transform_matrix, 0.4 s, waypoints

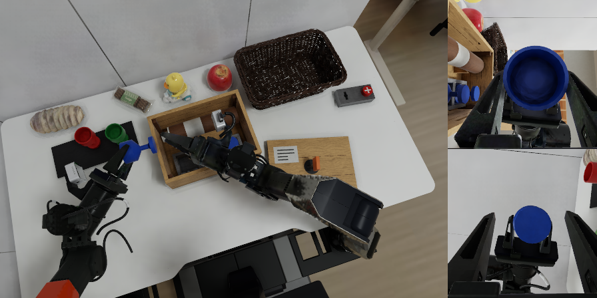R 367 64 218, 63 77 7, 10 0 -99, 62. L 364 158 214, 69 -72 -1, 0 -1 100, 50. Camera 132 9 855, 26 -9 -96, -31 -95 0
right matrix: 0.768 0.103 0.632 0.367 -0.635 0.001 0.772 0.064 0.079 -0.995 0.066 0.218; gripper: 0.062
left matrix: 0.722 0.002 0.692 0.364 0.692 -0.006 -0.721 0.158 0.002 1.000 -0.006 0.214; gripper: 0.050

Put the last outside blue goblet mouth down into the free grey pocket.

right matrix: 0.774 0.101 0.625 0.365 -0.629 0.008 0.777 0.097 0.073 -0.995 0.069 0.216
left matrix: 0.721 0.003 0.693 0.364 0.693 -0.006 -0.721 0.158 0.002 1.000 -0.006 0.214; gripper: 0.008
